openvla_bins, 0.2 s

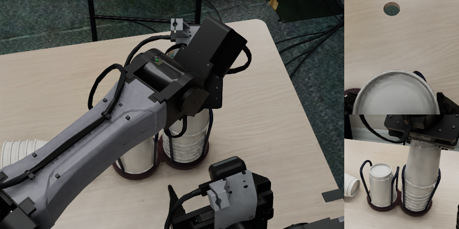R 45 96 615, -34 -59 73, 93 -30 19, 94. L 27 -54 752, 3 -15 99, 100 3 -3, 62. Camera 819, 0 -56 -83

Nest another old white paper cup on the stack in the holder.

128 128 128 128 128 128 255 127 127 127 129 128 129 163
